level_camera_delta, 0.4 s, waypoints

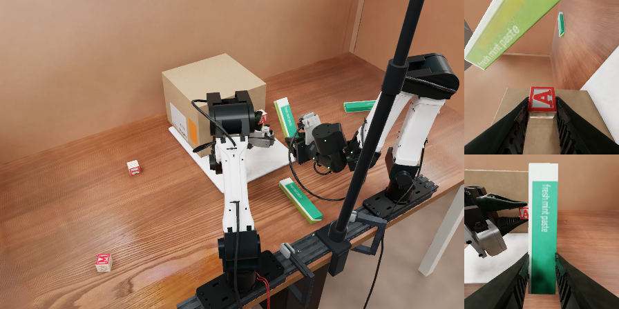R 175 741 931, -49 25 84, 86 -1 50, 33. L 77 724 1006, 60 3 80, 2 100 -4, 31. Camera 844, 0 65 76, 100 1 0

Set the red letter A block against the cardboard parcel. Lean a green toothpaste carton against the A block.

R502500502501503499467 L498490504504498500469
